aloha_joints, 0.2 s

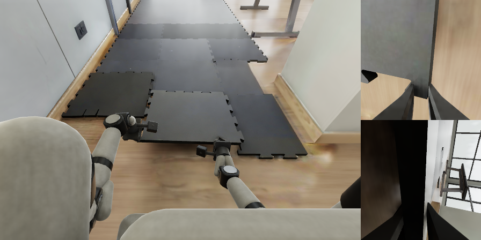R joints 11 -1 -11 -73 -91 12 9, 583 -120 87, 95 -4 -31, 31 -1 95, 21. L joints -8 17 -2 -82 -66 -1 -75, 576 256 109, 17 -9 -98, -99 -1 -17, 16. Torso joints 14. Base. Camera 64 60 753, 70 0 -71, 0 -100 0
[-0.142, 0.295, -0.028, -1.430, -1.160, -0.024, -1.309, 0.17, 0.193, -0.025, -0.184, -1.267, -1.589, 0.218, 0.160, 0.23, 0.014, 0.000, 0.000, 0.000]

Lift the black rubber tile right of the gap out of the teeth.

[-0.139, 0.294, -0.028, -1.421, -1.158, -0.033, -1.295, 0.00, 0.192, -0.022, -0.199, -1.295, -1.596, 0.220, 0.143, 0.00, 0.014, 0.000, 0.000, 0.000]
